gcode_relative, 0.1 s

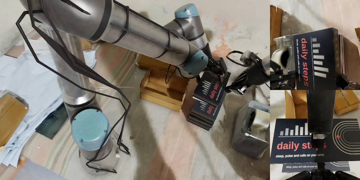R 509 74 161, -2 44 -90, 98 17 6, 1. L 488 147 169, 14 -50 -85, -12 84 -52, 88. Camera -117 -1 702, 49 47 -73, 69 -72 0

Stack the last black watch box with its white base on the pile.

T1 G91 G1 X-0.2 Y-0.4 Z-6.5 A0.0 B0.0 C0.0 S0.0
T2 G91 G1 X0.3 Y-0.7 Z-6.0 A0.0 B0.0 C0.0 S87.2
